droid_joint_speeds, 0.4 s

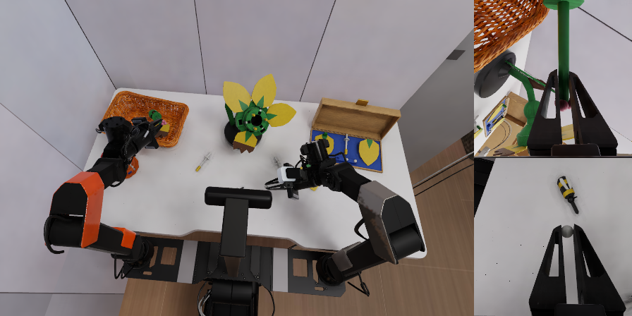R joints 26 91 -53 22 49 -65, 207 -90 115, -6 82 -56, 98 16 14, 10. L joints 1 84 -40 -24 -22 -107, 379 278 168, 86 -35 -37, 47 29 83, 9. Camera -106 -4 889, 46 2 -89, 8 -100 1

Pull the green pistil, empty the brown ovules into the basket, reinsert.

[-0.10, 0.23, -0.48, 0.93, 0.13, -0.71, 0.96, -0.04, 0.03, 0.05, 0.00, 0.37, 0.41, 1.00]
